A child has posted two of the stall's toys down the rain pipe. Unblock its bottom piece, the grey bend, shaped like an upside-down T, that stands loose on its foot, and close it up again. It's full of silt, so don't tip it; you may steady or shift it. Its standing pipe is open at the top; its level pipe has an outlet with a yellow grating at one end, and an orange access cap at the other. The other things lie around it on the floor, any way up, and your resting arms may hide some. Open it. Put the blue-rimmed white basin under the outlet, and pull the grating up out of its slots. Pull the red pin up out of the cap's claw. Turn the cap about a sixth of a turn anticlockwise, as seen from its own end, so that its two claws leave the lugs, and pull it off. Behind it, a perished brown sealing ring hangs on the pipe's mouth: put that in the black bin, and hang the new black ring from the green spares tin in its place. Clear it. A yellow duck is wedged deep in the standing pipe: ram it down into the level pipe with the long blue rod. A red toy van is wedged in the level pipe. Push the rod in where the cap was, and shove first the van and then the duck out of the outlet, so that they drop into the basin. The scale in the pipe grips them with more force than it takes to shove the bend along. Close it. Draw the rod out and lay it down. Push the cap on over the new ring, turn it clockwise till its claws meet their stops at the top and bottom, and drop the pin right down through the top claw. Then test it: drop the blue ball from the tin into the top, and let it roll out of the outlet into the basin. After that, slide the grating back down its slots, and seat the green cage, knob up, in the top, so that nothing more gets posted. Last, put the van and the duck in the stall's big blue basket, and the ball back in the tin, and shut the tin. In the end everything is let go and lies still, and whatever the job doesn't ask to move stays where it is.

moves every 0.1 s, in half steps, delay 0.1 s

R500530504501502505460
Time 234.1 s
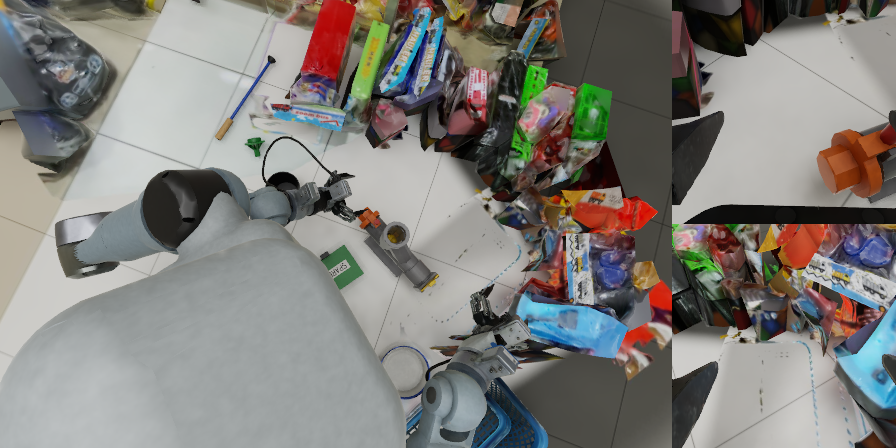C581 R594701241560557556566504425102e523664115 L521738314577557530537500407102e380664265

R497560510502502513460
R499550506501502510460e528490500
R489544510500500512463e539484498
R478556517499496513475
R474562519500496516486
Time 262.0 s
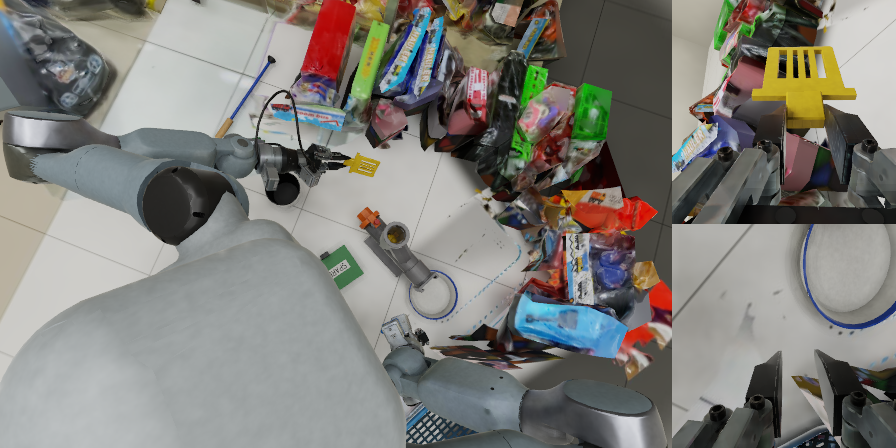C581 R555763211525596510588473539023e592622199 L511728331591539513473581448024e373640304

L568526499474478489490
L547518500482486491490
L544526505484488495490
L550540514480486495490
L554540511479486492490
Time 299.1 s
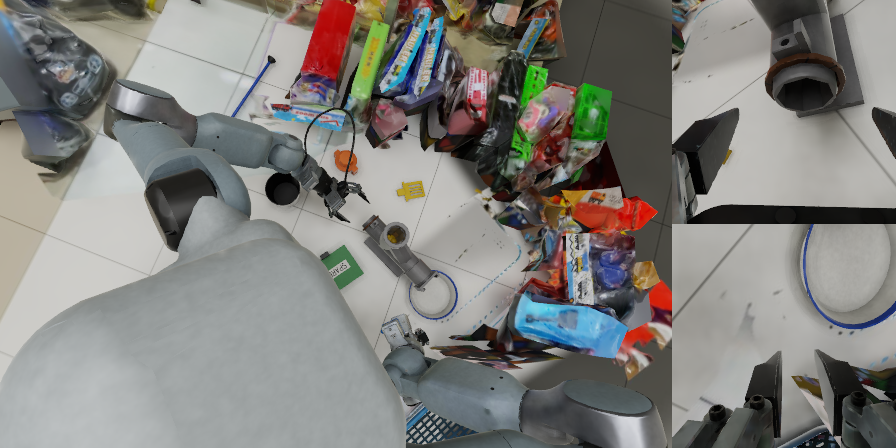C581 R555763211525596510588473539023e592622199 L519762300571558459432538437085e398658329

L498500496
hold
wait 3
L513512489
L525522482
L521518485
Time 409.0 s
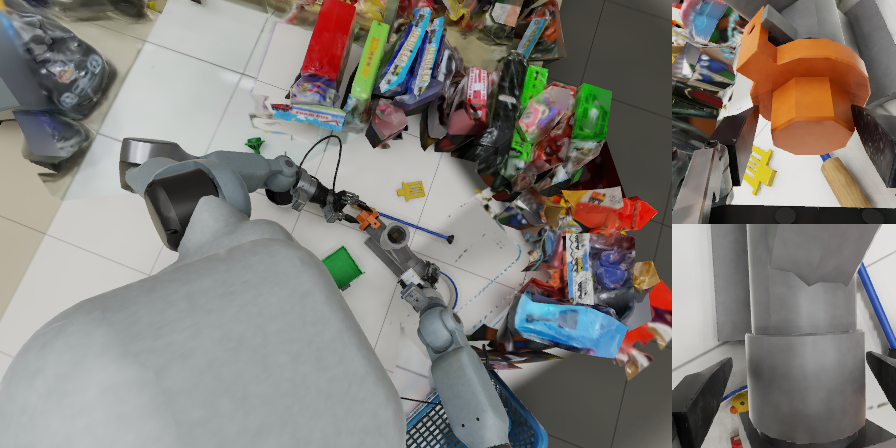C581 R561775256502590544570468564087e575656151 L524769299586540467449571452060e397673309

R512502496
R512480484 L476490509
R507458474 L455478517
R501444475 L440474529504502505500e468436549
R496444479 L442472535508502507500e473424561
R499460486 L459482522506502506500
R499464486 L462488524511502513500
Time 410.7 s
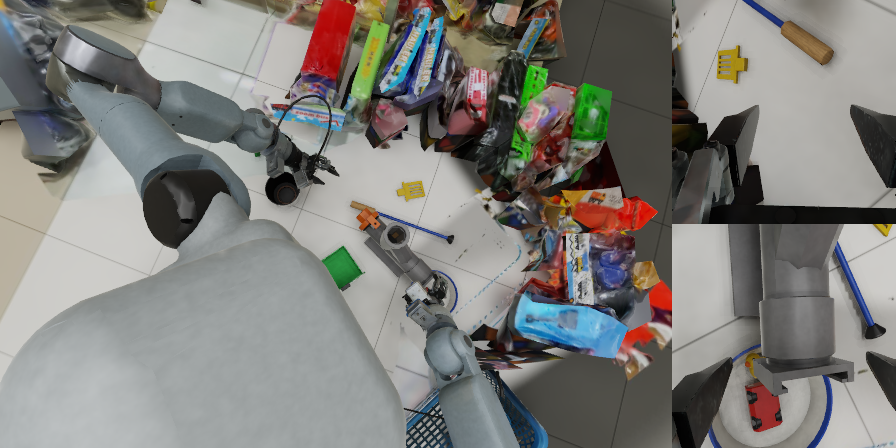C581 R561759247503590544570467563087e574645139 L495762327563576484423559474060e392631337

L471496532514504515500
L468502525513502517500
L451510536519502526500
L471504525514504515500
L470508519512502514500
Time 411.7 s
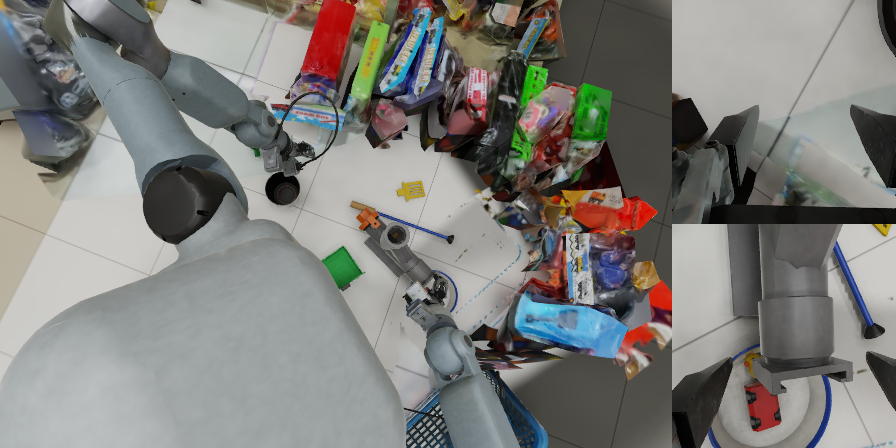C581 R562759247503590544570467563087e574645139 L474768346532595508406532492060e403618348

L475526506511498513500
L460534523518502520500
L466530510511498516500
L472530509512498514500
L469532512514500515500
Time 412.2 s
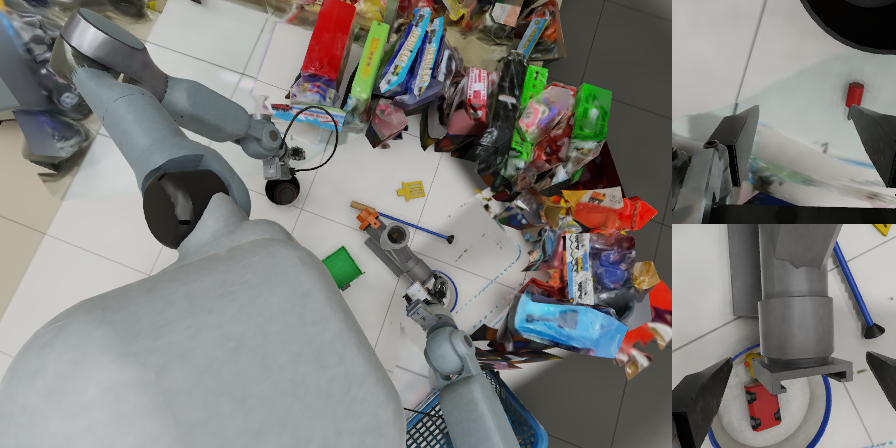C581 R562759247503590544570467563087e574645139 L464775349516597520402517496060e396630341

L467534501511500513500
L474526508510500511500
L478520505506500509500
L484516504505500508500
L485514505505500508500
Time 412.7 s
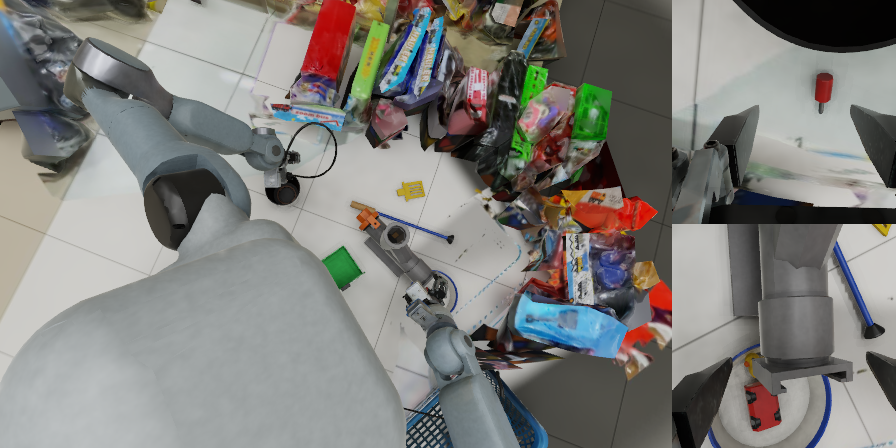C581 R562759247503590544570467563087e574645139 L457782351507596529400507498060e394639336

L487512502506498506500
L487510502504498505500
L488512500504500505500
L488512504504500505500
L491510499
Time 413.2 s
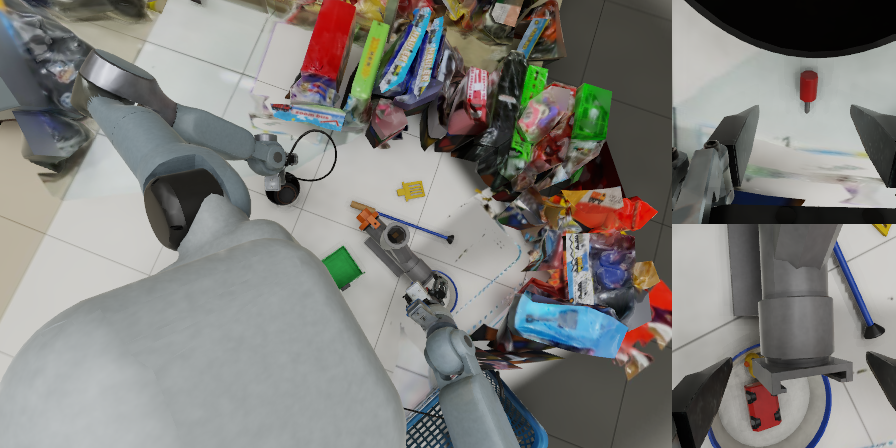C581 R562759247503590544570467563087e574645139 L454785353502594533400503499060e394643334

L495504501
hold
hold
hold
L497518505501500503472
L498532511499500502472
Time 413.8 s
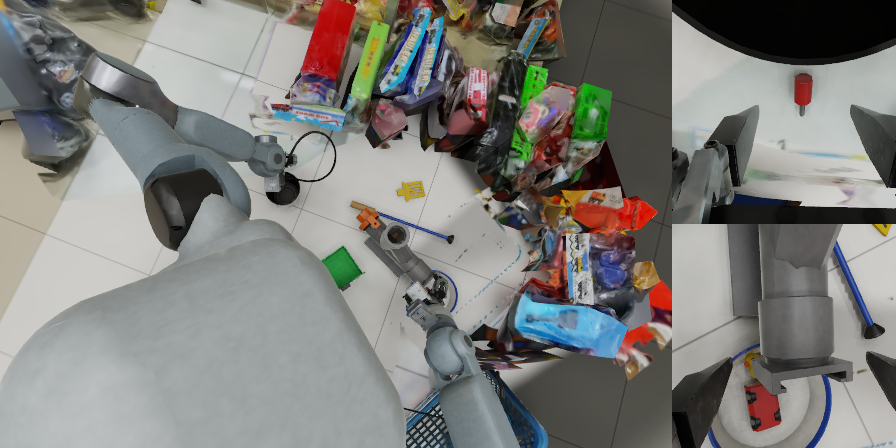C581 R562759247503590544570467563087e574645139 L453786353501594534400502498057e394645333

L498526508500500500479
L498520511501500498494
L500524507
L499522509
L500514507
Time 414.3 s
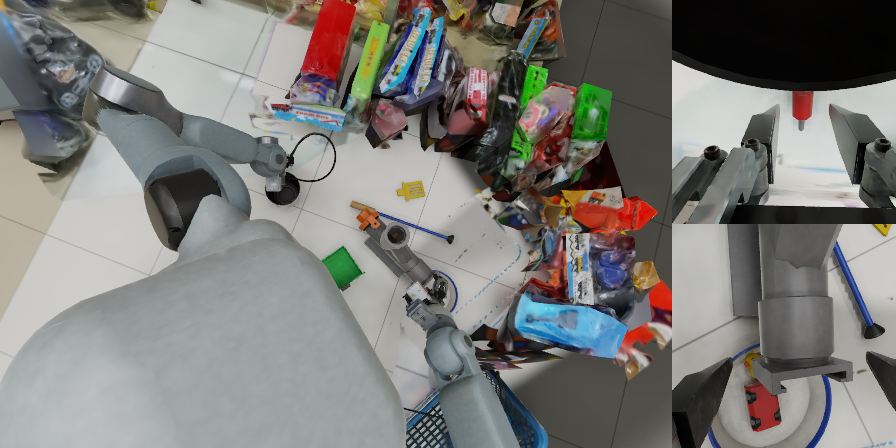C581 R562759247503590544570467563087e574645139 L452793355501594533400502498033e395650331

L501512505
L502514504
L500514504
L500514504
L500514504
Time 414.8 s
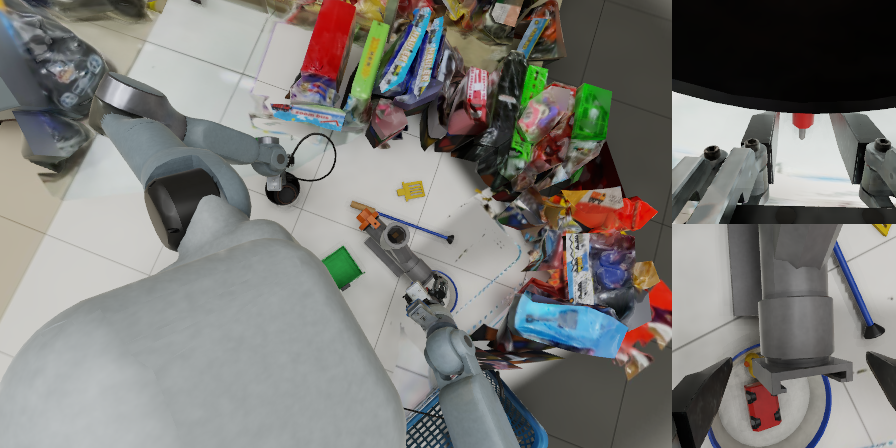C581 R562759247503590544570467563087e574645139 L452796356501594533400502498033e395653330

L502508501
hold
hold
hold
hold
L503500499500500500467
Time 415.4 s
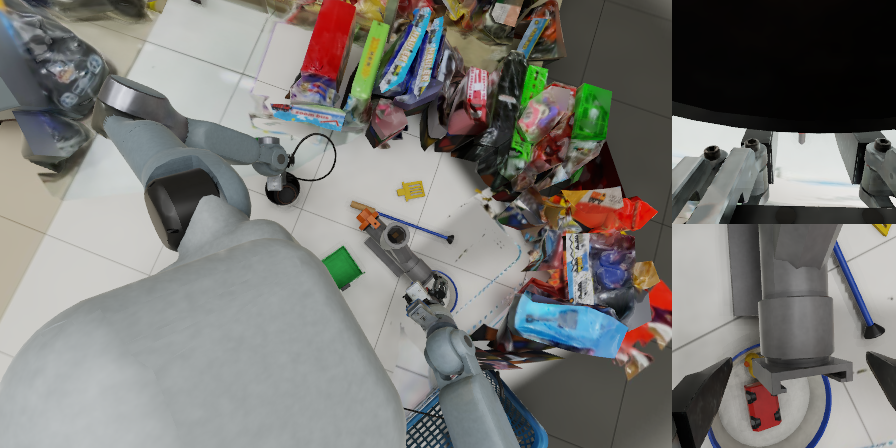C581 R562759247503590544570467563087e574645139 L452797357501594533400502498033e396654329

L500500500500500500467
L500500500500500500478
L498500499499500502486
L500500500499500502486
L499500502500500500486
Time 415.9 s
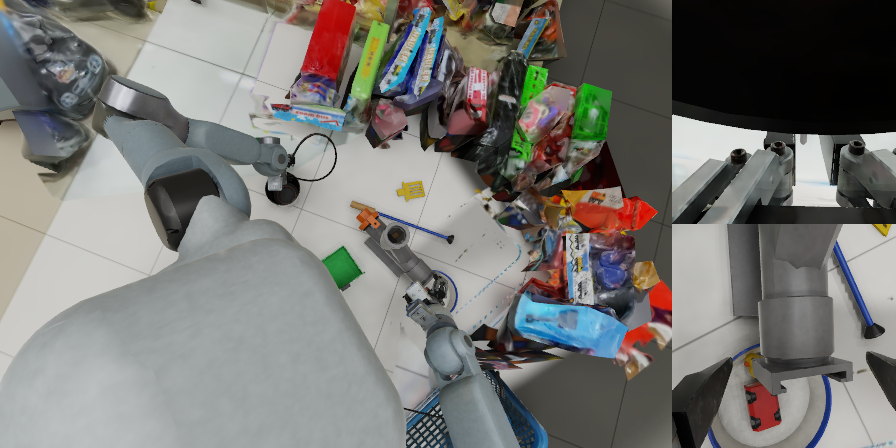C581 R562759247503590544570467563087e574645139 L453797357501594533400502498015e396654329

hold
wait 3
L498472499
L498446499
L522424487492498498490
L541418471483496494490
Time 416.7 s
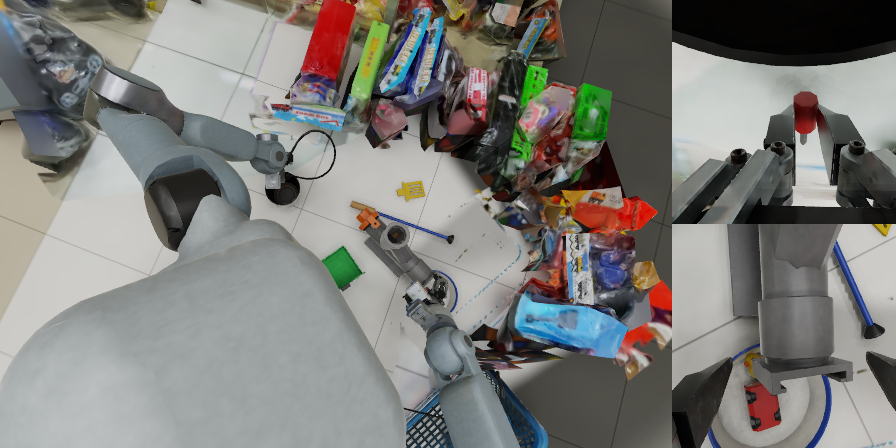C581 R562759247503590544570467563087e574645139 L452791356500595532400501497015e395648332

L564416457473494491490
L570418449467492489490
L575418449467494489490
L572420450467494489490
L573422448467492489490
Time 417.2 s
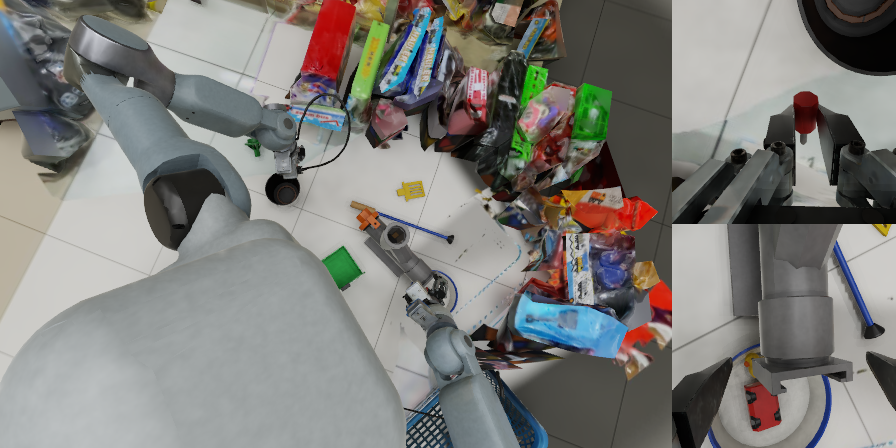C581 R562759247503590544570467563087e574645139 L466771343506600505401506488015e398632342

L571422452467492489490
L569430451467494489490
L569440451470494489490
L563454454471492490490
L560464462473492491490
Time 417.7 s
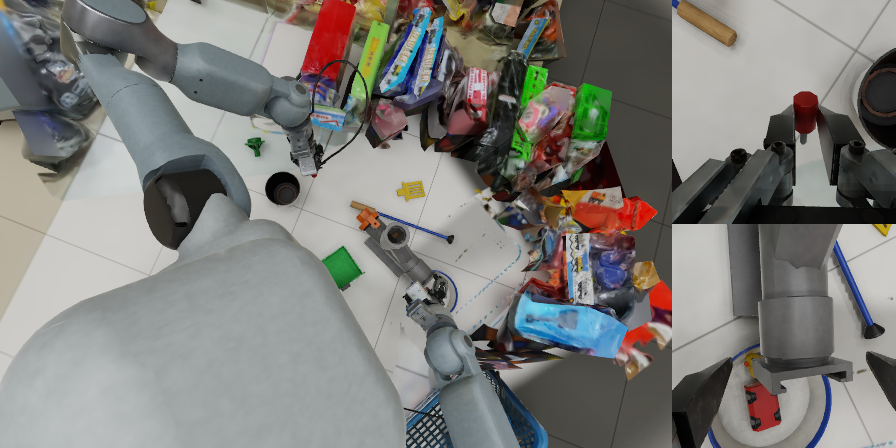C581 R562759247503590544570467563087e574645139 L484753328515595474403510477015e402624347

L544476473478494494490
L546480470478494494490
L553480462475492492490
L546484467479494492490
L544488470478494494490
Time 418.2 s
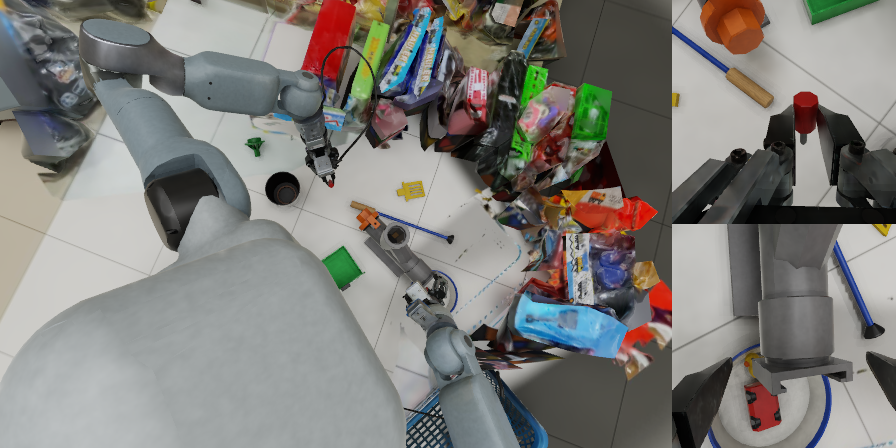C581 R562759247503590544570467563087e574645139 L496746318524586455405510469015e401637342

L552488461472492492490
L544494470478494494490
L544498470480494495490
L553498459474492493490
L541500466478494494490
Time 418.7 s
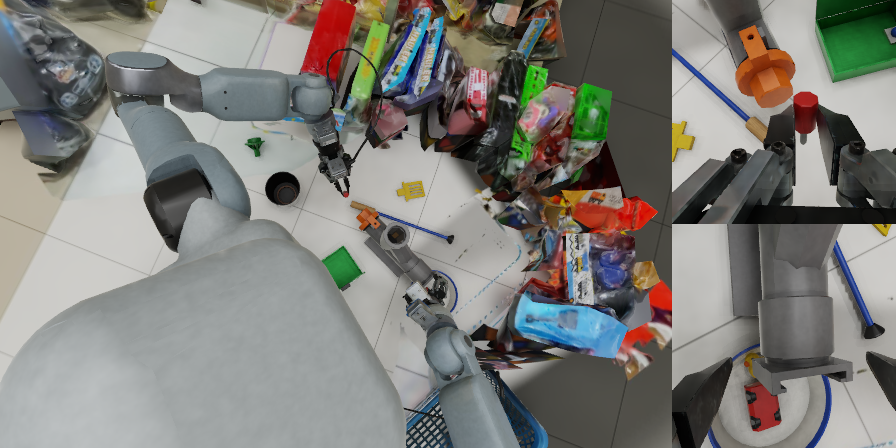C581 R562759247503590544570467563087e574645139 L508744308531573439408507461015e404652338

L539504470478494494490
L551504463473492491490
L540506465478494494490
L534508474481496496490
L537504473481496496490
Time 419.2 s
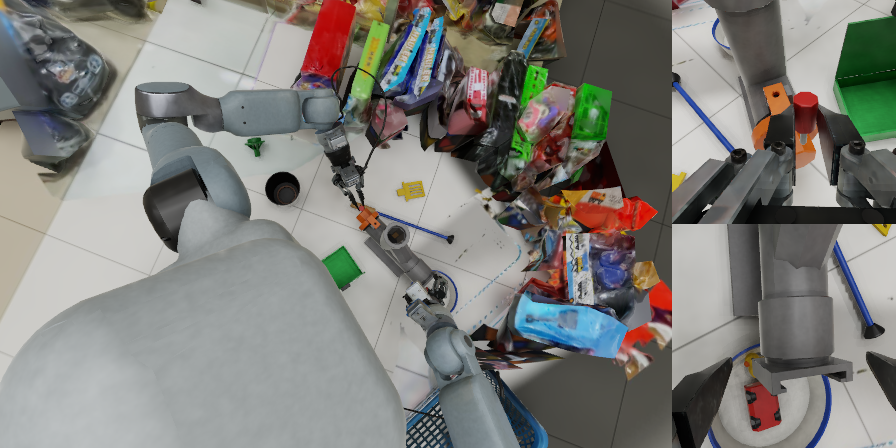C581 R562759247503590544570467563087e574645139 L519744299539557428411504455015e410665333

L535506472481494496490e527526493
L527504479486496496490e522514499
L521506485489498498490
L519502484490498497490
L514500488492498498490
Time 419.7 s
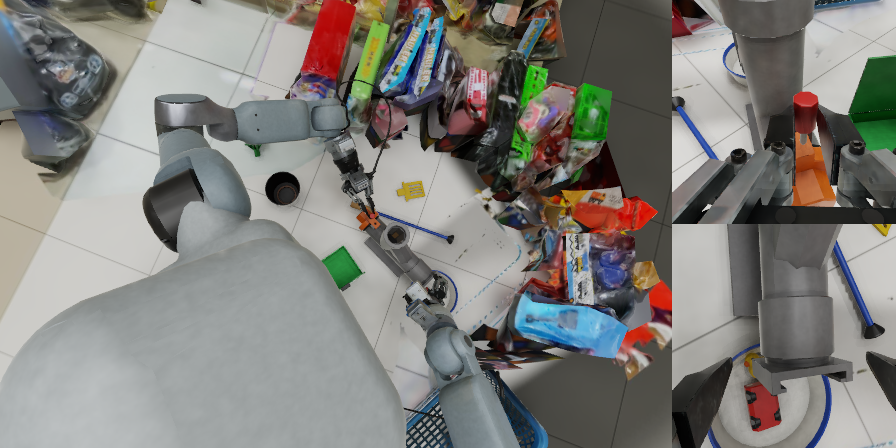C581 R562759247503590544570467563087e574645139 L526744294544545422413501451015e416672331

L511502490492498498490
L511500490494500499490e512500507
L511502490494500499490e513498510
L511502493494498499490
L508502495
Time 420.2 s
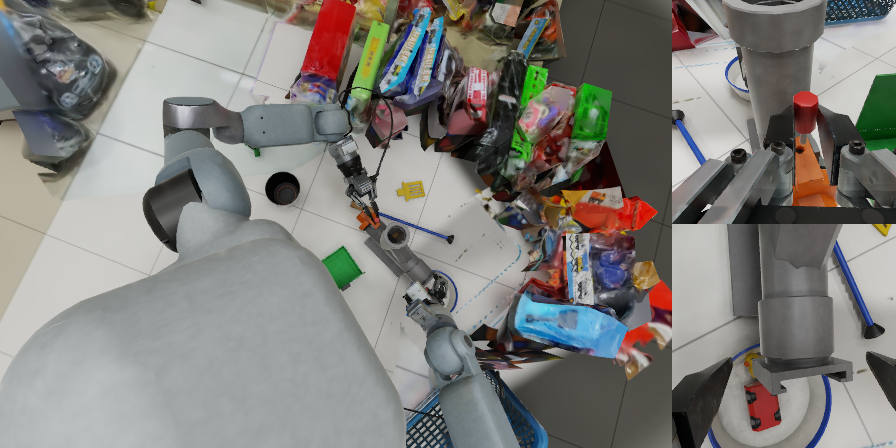C581 R562759247503590544570467563087e574645139 L529744291546540420413499450015e418674330

L505500496
hold
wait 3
L500506500
L500512500
L500514500
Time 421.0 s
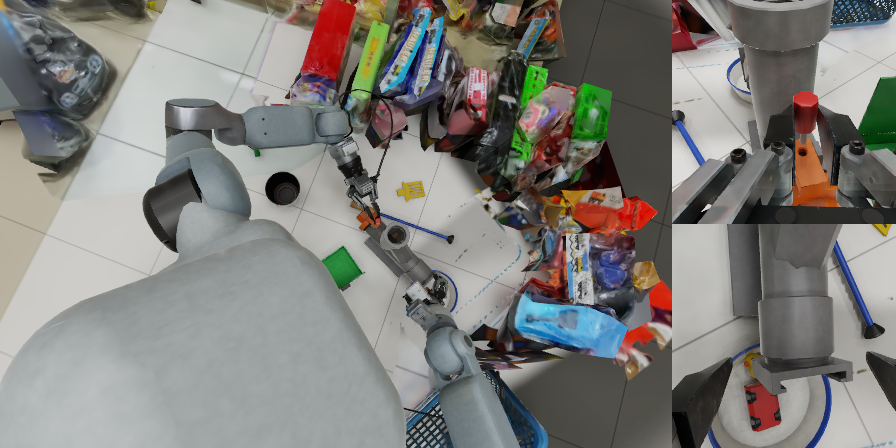C581 R562759247503590544570467563087e574645139 L530745291546538420414498449015e419675330

L499514502
L499512502
L497512501e510496511
L498512499e511494513
L496514502
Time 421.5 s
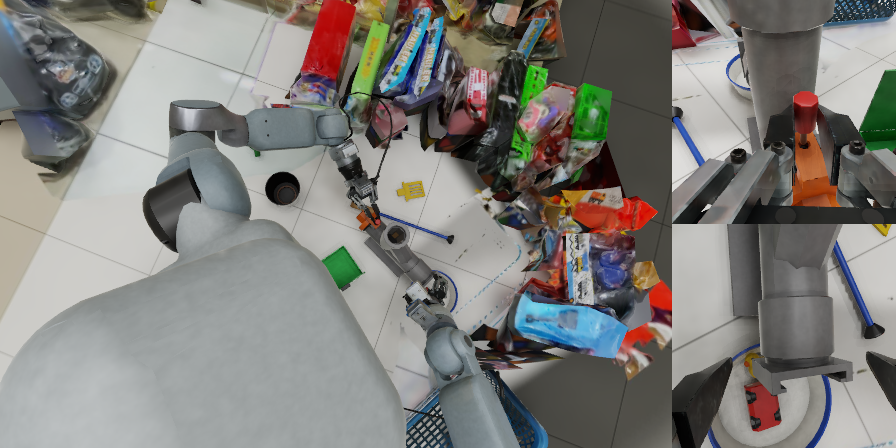C581 R562759247503590544570467563087e574645139 L530748290546538420414498449015e421675330

L498514503
L499512502
L498508499
hold
hold
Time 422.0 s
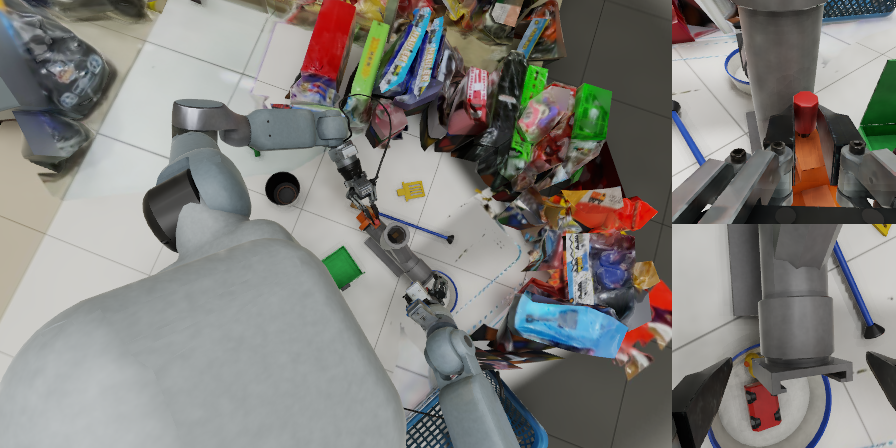C581 R562759247503590544570467563087e574645139 L530751291546538420414498449015e422676330

hold
R482484517506504509460 L499500502498502499514
R464468532513506517460 L499500502498502499514
R453464523512512523460 L499502502500500500512
R450470505507518527473
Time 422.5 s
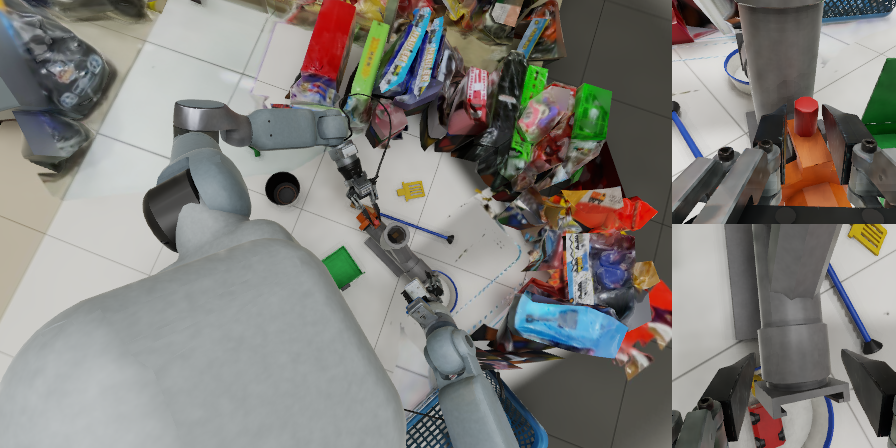C581 R557755250497588548575470559052e573645138 L530751291546538420414498450025e422676330

R454478487501520529484 L489488519
R460486473495522527493 L477480538
R467490473493526524500 L471476552
R465488481493528524500 L472476553e489462530
R464486494495528523500 L483488532e494470525
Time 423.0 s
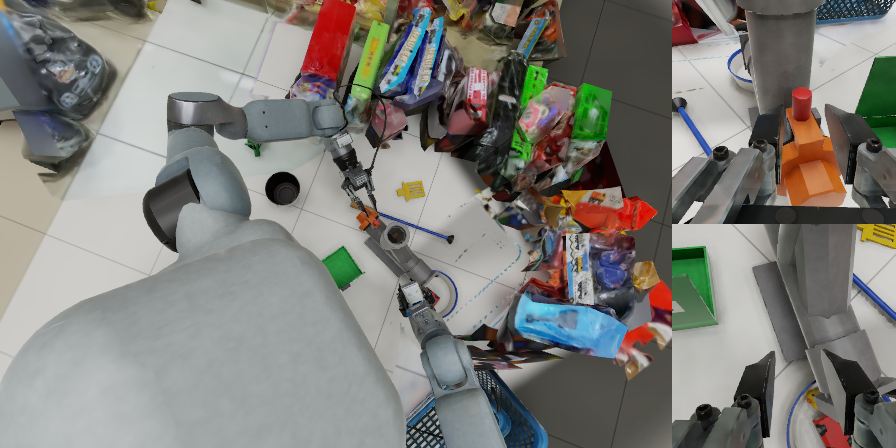C581 R545751246486586548591492541032e570644133 L526747298546537419414498450027e420672333

R465486504497528521500 L491500511
R460488516497528521500 L499500497
R457490528497530521500
R451492538498530520500
R447494541496530519500e504542535
